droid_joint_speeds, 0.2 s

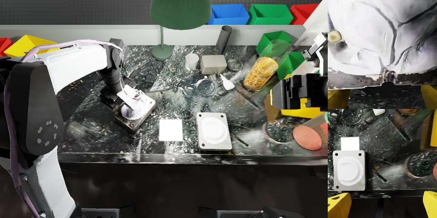R joints -11 72 82 -74 -5 -10, 272 -288 260, 43 0 -90, 0 -100 0, 75. L joints -10 122 93 -58 -2 113, 411 183 44, 6 4 -100, -83 55 -3, 76. Camera 70 8 559, 50 1 -87, 1 -100 -1

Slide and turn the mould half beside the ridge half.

[0.00, 0.00, 0.00, 0.00, 0.00, 0.00, 0.19, -0.05, -0.04, -0.06, 0.02, 0.00, -0.09, 0.19]
